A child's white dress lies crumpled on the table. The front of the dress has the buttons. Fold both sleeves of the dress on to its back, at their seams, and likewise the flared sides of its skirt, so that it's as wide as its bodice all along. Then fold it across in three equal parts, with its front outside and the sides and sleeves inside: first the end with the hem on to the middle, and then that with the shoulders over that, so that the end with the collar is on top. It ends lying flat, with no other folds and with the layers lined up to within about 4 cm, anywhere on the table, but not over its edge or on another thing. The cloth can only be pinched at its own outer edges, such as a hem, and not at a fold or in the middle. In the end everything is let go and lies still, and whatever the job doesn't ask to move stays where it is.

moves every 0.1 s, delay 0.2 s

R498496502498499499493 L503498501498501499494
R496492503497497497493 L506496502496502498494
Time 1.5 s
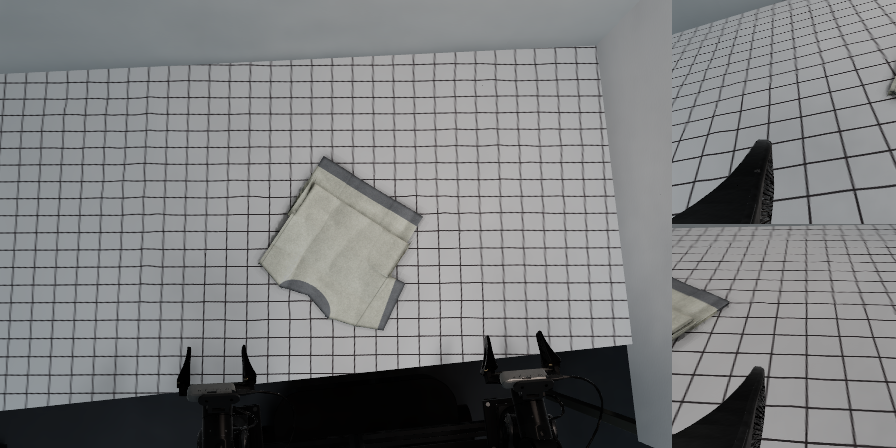C582 R590830241491536593599507507100 L438831234490537592597524502100

R491482508493493494490 L512492505491505496490
R488474513490490492493 L519488507487507493493
R484471519488488490489 L525487510483508491490
R483471524487487488492 L529487511481509491493
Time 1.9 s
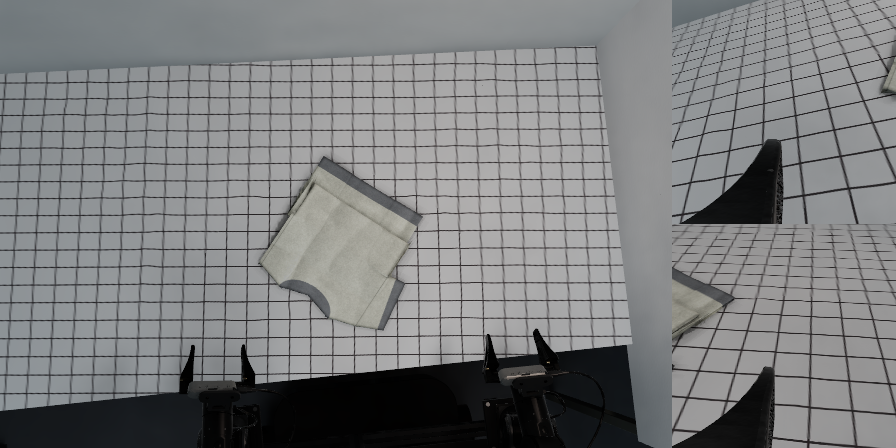C582 R588826242488541590599505511089 L440829235493542591597523497090

R483476529487486487490 L532490513480509492490
R482479532487485487493 L534492514479508492493
R488488522491489490500 L524496509485504494500
R486492524491489492493 L523497510486504496493
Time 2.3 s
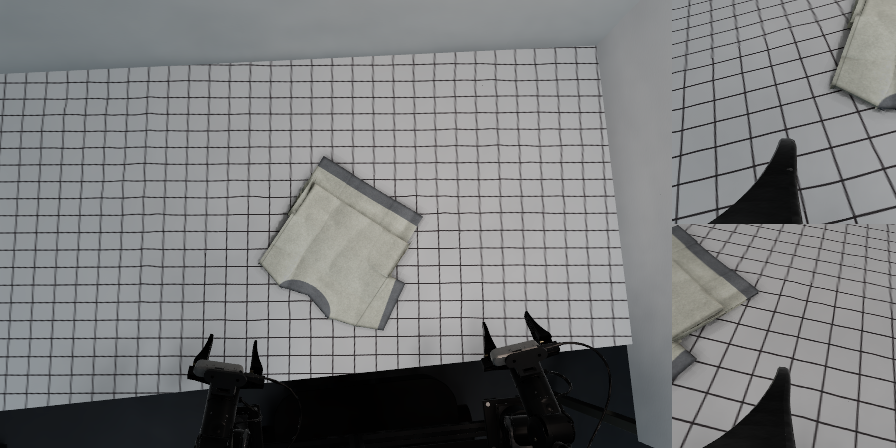C582 R582817250481555581597497525076 L449824239507559580598512483077

R483494528490489492493 L527499511484505497493
R485495525492490493500 L524499510486504498500
R484498527492490493493 L529501509486505497493
R483502531491488491493 L533504509484505497493
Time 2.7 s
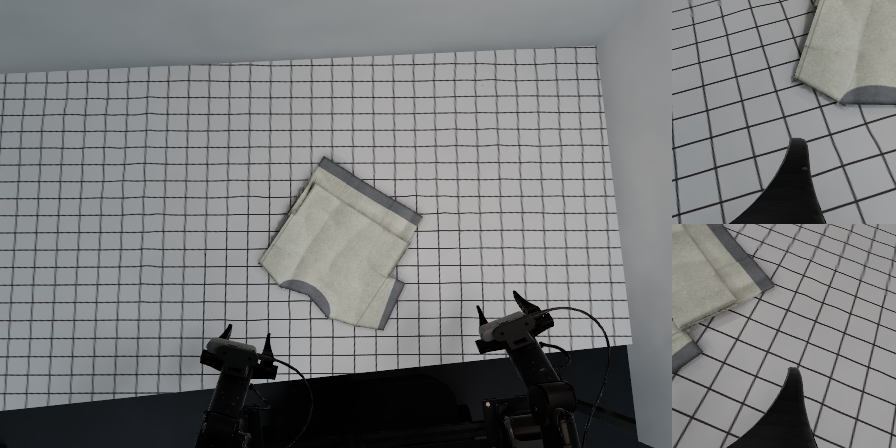C582 R577813259477565572592492537068 L457822243513571569597506476069

R484503528492489492500 L530504508485504498500
R483506529492489491493 L533506507485504499493
R482510530491488491493 L536508506484504499493
R483510529492489492500 L535509506485504499500
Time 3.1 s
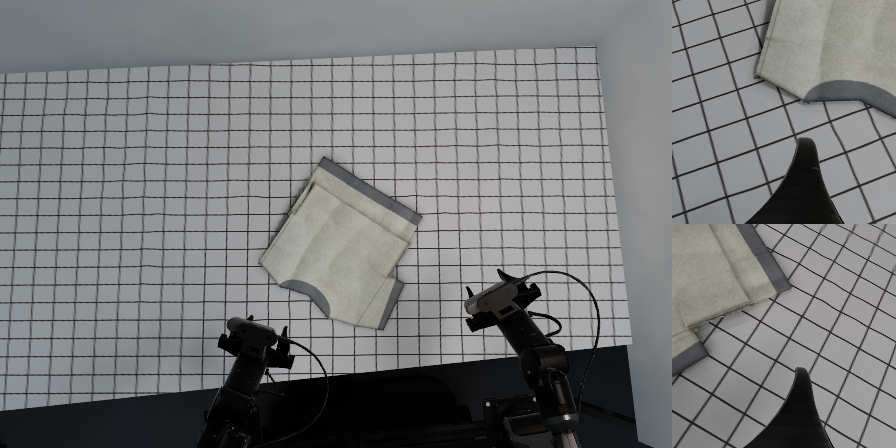C582 R571814269474574562587490548059 L466823246518581556595501469061

R482515529492488492493 L537511504485504500493
R481518529492488492494 L539514502484504501493
R481519528493488492500 L538514501485504501500
R481522527493488492493 L539517498485504502493
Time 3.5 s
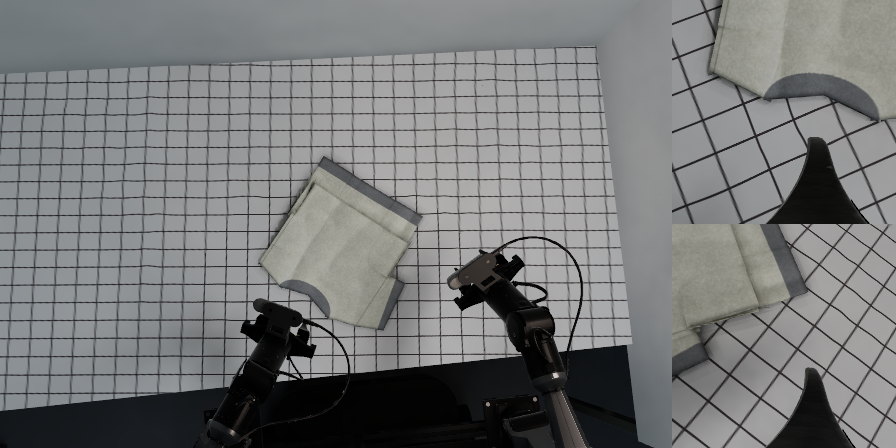C582 R565818279473581551580489559050 L478826249519589541593497464051

R480525526493487492493 L540519496484504503493
R480527525492487492500 L541520495484504503500
R480530524492488493495 L540521493485504504495
R480531522493488493500 L539523491486504504495
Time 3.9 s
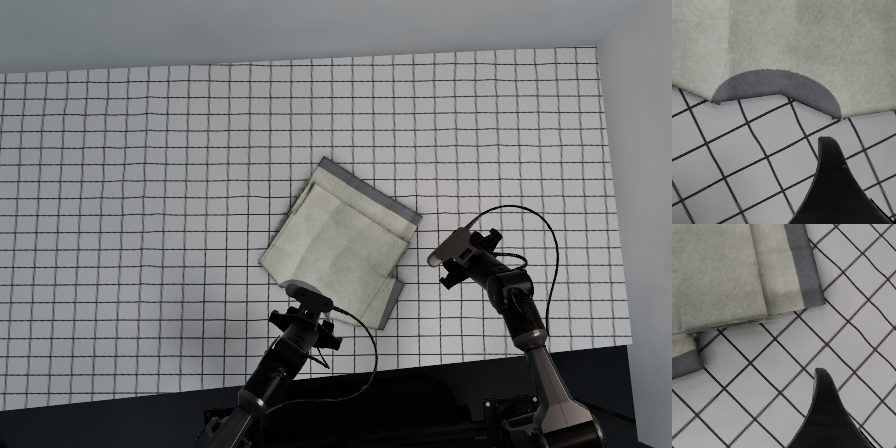C582 R558826288473587540571490570042 L490831250518595526591494460043

R480532521493488493500 L539524489486504504500
R487522514495492495500 L527517491490502503500
R487520516496493496500 L527517493492501503500
R485521520497494496500 L531519495493500502500
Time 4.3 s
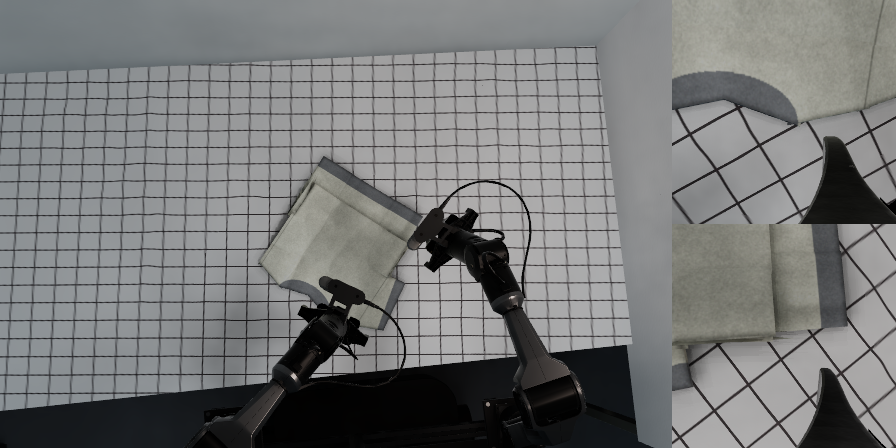C582 R551836295474592530561492579038 L502838248514598512589492456038

R482525525497494496500 L537522495492501502500
R488519517498495497500 L527517495494500502500
R489516515499497498500 L524515496496500501500
R489512515 L522513498497499501500
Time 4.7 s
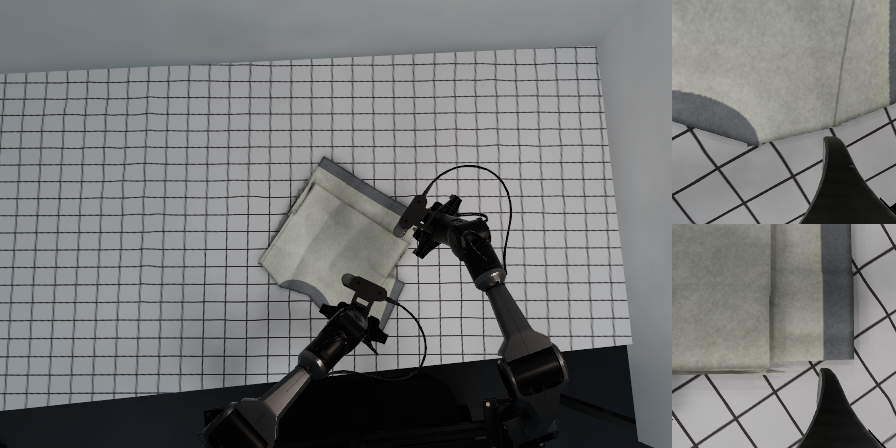C582 R545843302475594525556493582038 L512844248512599505589492454038

R489512517 L523513499
R490511515 L520512499
R493510512 L516511498
R495507509 L513508498
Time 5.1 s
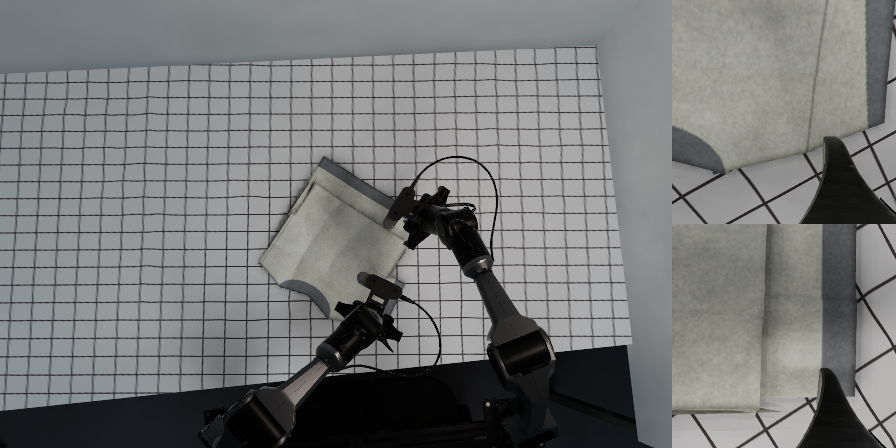C582 R541848307475594524554493584038 L519849249511599503589492454038

R496505507 L511507498
R497505506 L511506499
R497505506 L510506499
R497505506 L510506499
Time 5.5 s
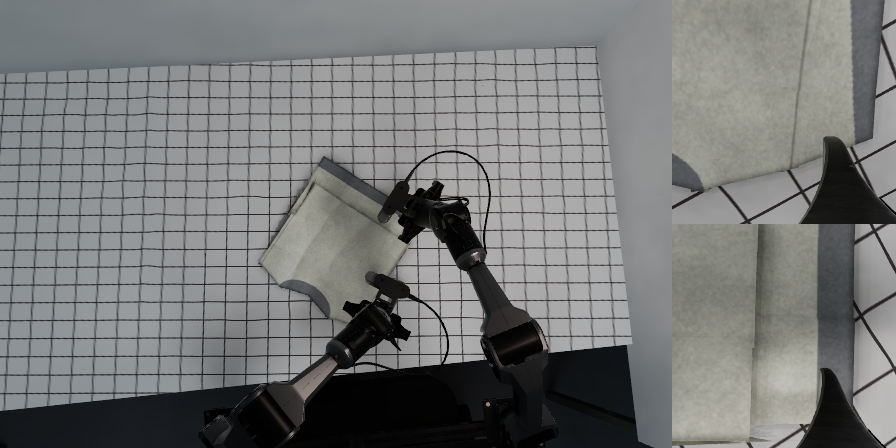C582 R539850310475594524554493584038 L522851249510599502589492455038

R497505506 L510506499
R498504504 L509505499
R499502502 L506503499
L505502499
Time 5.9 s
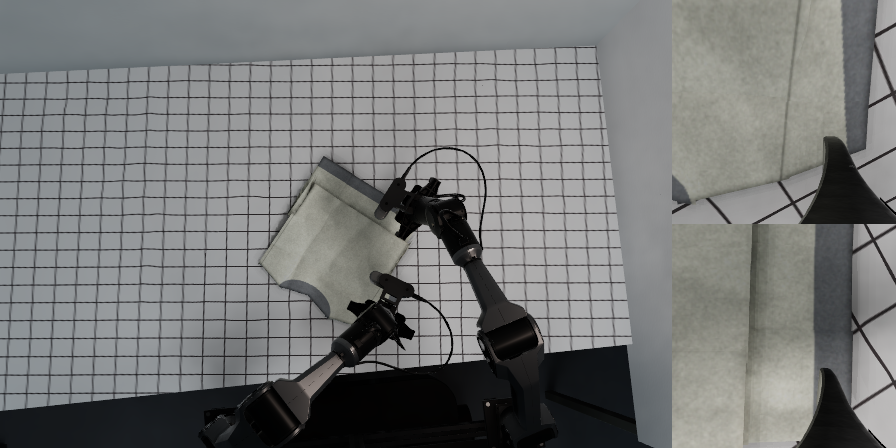C582 R538852312475594524554493584038 L525853249510599502589492455038

L504501499
L504501499
L504501498
L503501499
hold
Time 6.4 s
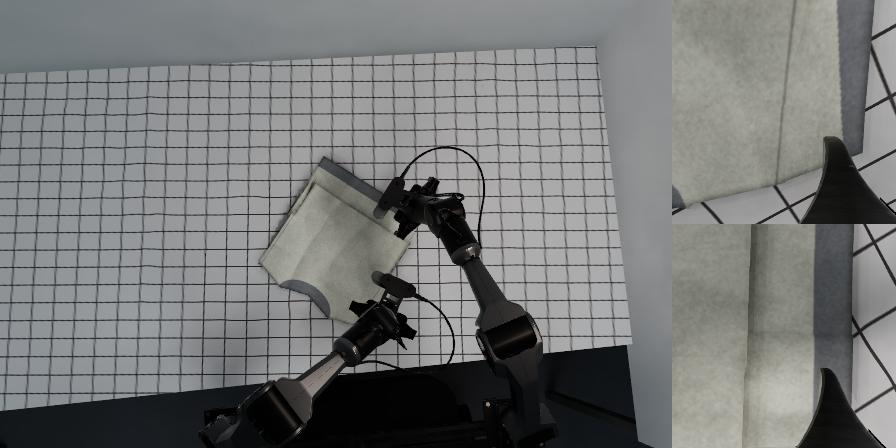C582 R537852313476594524554493584038 L525853249510599502589492455038

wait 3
R501503501 L501502500
R501506502 L502505500
R501507502 L502507500
R502508503 L502508500
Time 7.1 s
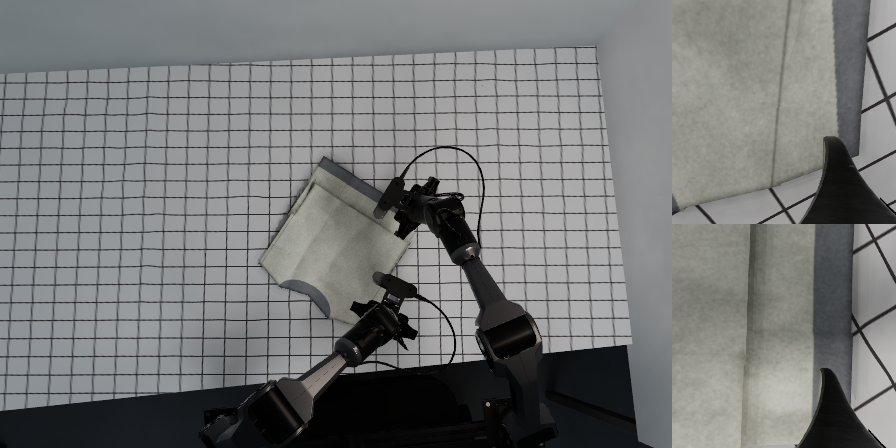C582 R537853313476594523554493584038 L526854248510599502589492455038

R502508505 L502508500
R502508505 L502508500
R503508504 L501509499
R503509504 L500510499
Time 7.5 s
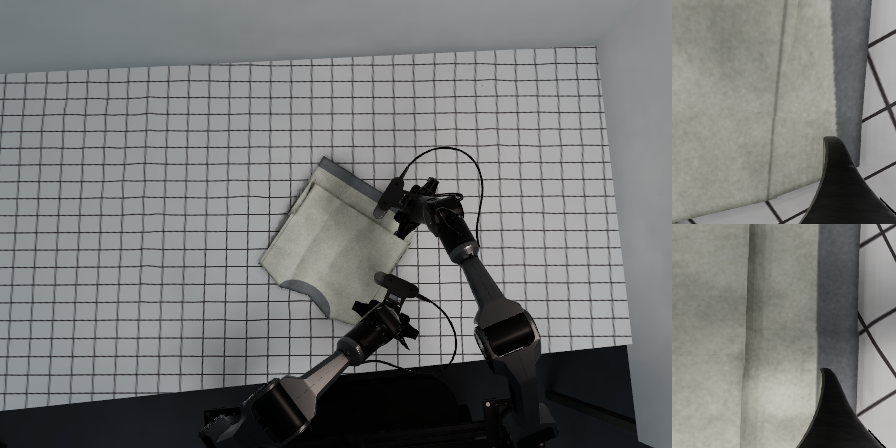C582 R538855313477595522554494584038 L527856249511599502589492455038

R503508503 L499509499
R503510502 L498510499
R502510502 L497511498
R502510502 L497511497
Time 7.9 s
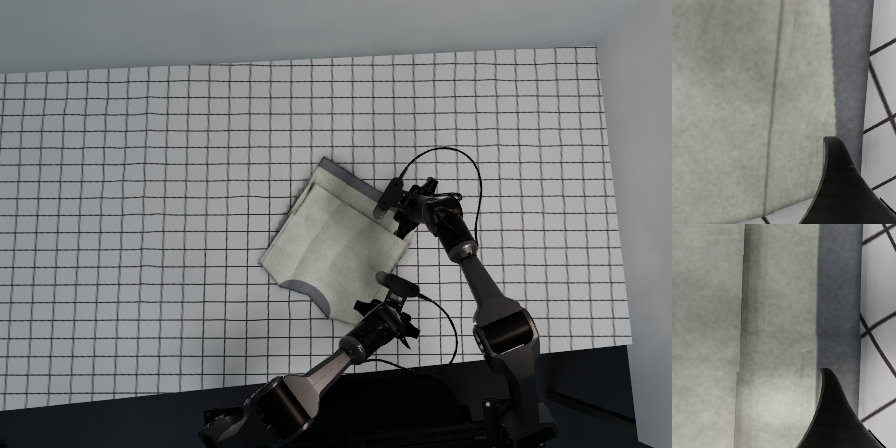C582 R538858313477595523554493584038 L528858249511599503589491455038

R502510502 L496511497
R502510501 L496511497
R501509501 L497510497
R501509501 L497511497
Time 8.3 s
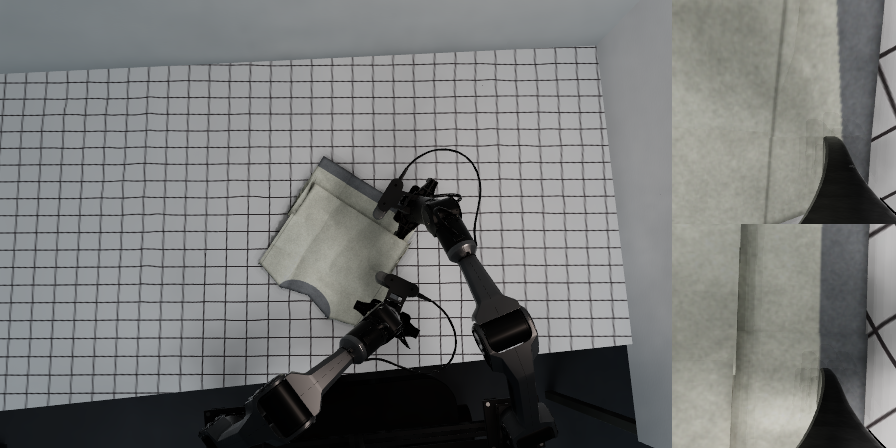C582 R538860313477595523554492584038 L528861249511599503589491455038

R501510501 L497511497
R501510501 L497511497
R501510501 L497511497
R501510501 L497511496
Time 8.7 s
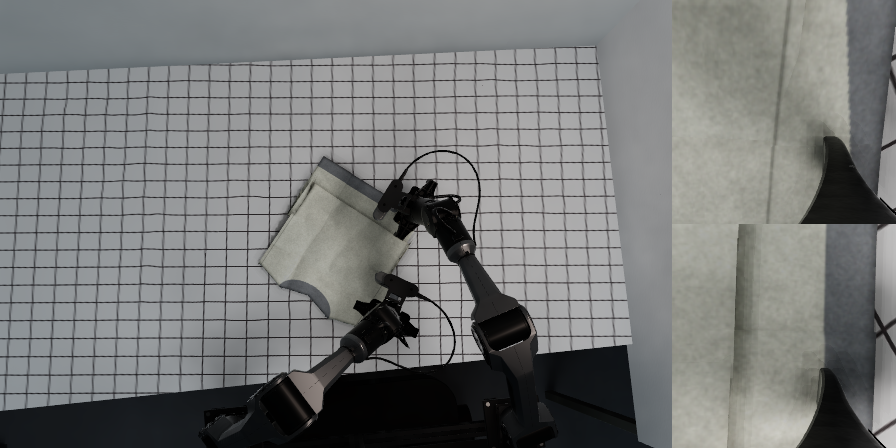C582 R538863313477595523554492584038 L528863249511599503589491455038

R501511501 L496512496
R502513500 L495515495
R500500500500500500500 L500500500500500500500
R500500500 L500500500
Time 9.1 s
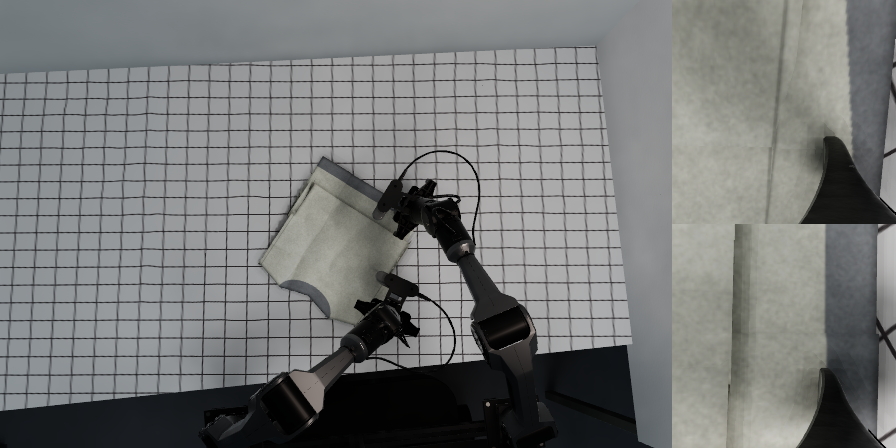C582 R538863314477594524554492584038 L529864250512599504589491455038

L499502499
L498502498
R501504499 L498502498
R502507498499501500500 L498502498
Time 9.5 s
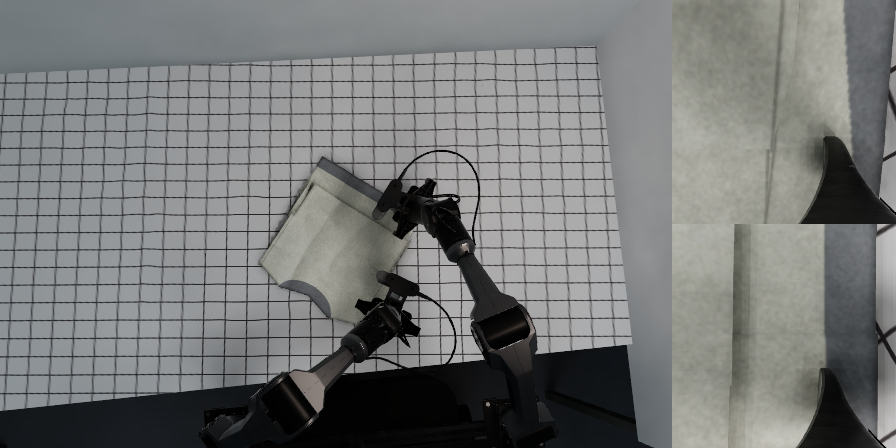C582 R538863314476594524554492584038 L529864250513599505589490455038

R502508498 L498502498
R503511498 L498502498
R503514497 L498502498
R504514497 L498502498
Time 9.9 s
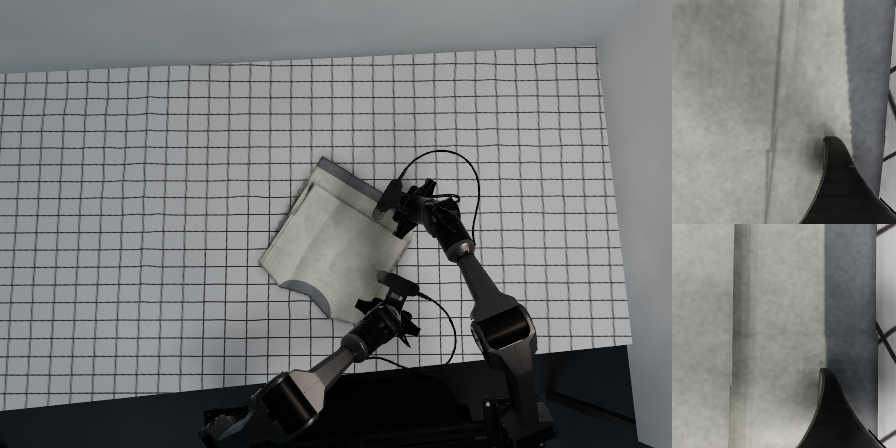C582 R538863314476594524554492584038 L529864251513599505589490455038

R500500500500500500500 L500500500500500500500
hold
hold
R500502499
